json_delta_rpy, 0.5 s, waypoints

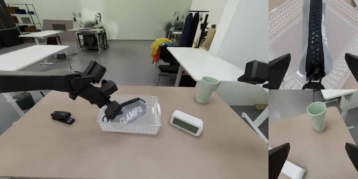R 365 -413 276, 78 -2 -63, -18 -97 -19, 86. L 416 90 109, 33 -51 -79, -78 -62 7, 86. Camera 33 13 468, 83 -2 -56, -1 -100 1

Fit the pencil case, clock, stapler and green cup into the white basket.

{"right": {"position": {"x": 35.1, "y": -3.5, "z": -17.4}, "rotation": {"roll": 21.0, "pitch": 1.0, "yaw": -16.6}}, "left": {"position": {"x": 12.7, "y": -23.6, "z": -39.6}, "rotation": {"roll": -2.2, "pitch": -1.5, "yaw": -0.1}}}
